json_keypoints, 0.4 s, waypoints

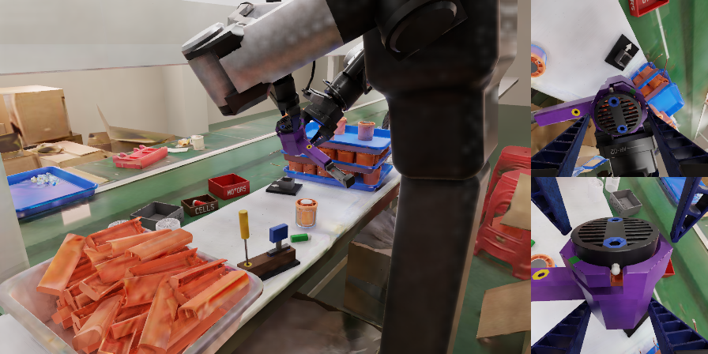R 350 -107 172, 42 59 -68, 90 -32 28, 68. L 346 -54 246, 14 -45 -88, 79 -49 38, 79. Camera -192 761 439, 57 -75 -34, -80 -60 -1
{"right": {"points": [299.1, -178.2, 254.2, 310.0, -92.8, 159.8, 389.6, -121.0, 184.5]}, "left": {"points": [328.7, 0.4, 352.1, 385.0, -77.9, 265.1, 306.5, -29.6, 227.7]}}

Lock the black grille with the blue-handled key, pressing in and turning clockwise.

{"right": {"points": [298.3, -178.4, 254.0, 327.9, -99.5, 165.5, 370.0, -114.3, 178.5]}, "left": {"points": [320.4, 20.9, 369.6, 376.7, -57.9, 282.7, 296.9, -9.6, 245.3]}}
